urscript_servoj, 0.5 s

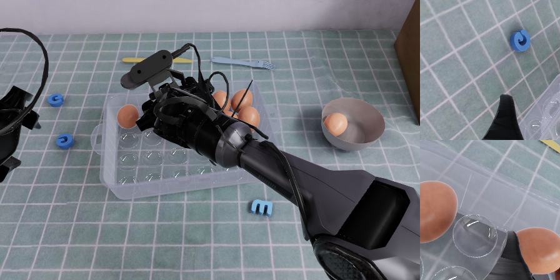R joints 49 147 -137 -43 44 37, 512 129 69, 76 17 -63, 42 -86 27, 55. L joints 0 76 -59 11 40 -67, 357 337 143, 56 9 -82, 75 -47 47, 55. Camera 48 48 543, 61 1 -79, 0 -100 -2
servoj([0.8566, 2.5643, -2.3896, -0.7435, 0.7602, 0.6435]) # right
rq_move(114) # right
servoj([-0.0049, 1.3234, -1.0238, 0.1849, 0.6929, -1.1653]) # left
rq_move(115) # left

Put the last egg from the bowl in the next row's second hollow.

servoj([0.6970, 2.1796, -1.9537, -0.4852, 0.9047, 0.0139]) # right
rq_move(115) # right
rq_move(116) # left
